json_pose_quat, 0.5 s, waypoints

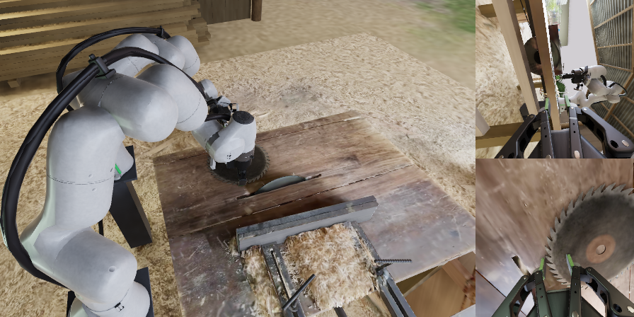R 478 43 15, 2 10 -99, 25 96 10, 51. L 515 352 3, 2 -100 0, 0 0 100, 36. Camera 228 -650 899, 22 66 -72, 95 -32 0
{"right": {"position": [0.478, 0.043, 0.015], "rotation": [0.005, 0.124, 0.991, 0.052], "gripper": 0.051}, "left": {"position": [0.515, 0.352, 0.003], "rotation": [0.707, 0.707, 0.008, 0.005], "gripper": 0.036}}

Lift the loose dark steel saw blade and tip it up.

{"right": {"position": [0.483, 0.063, 0.013], "rotation": [0.006, 0.129, 0.990, 0.053], "gripper": 0.050}, "left": {"position": [0.515, 0.353, 0.003], "rotation": [0.710, 0.704, 0.007, 0.007]}}
